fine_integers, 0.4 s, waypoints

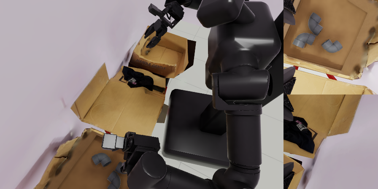R 376 -224 348, 62 27 -74, 31 -95 -8, 82. L 340 422 282, 37 3 -93, 14 -99 2, 82. Camera 231 543 1031, 11 -51 -86, -98 -21 0
37560,-22367,34809,-27348,-3917,-10344,8240,34045,42218,28178,-30750,-2208,-5902,8240

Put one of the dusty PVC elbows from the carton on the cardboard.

31030,-24757,32480,-31327,1228,-1103,8240,33309,45543,27261,-30715,-2718,-4399,8240
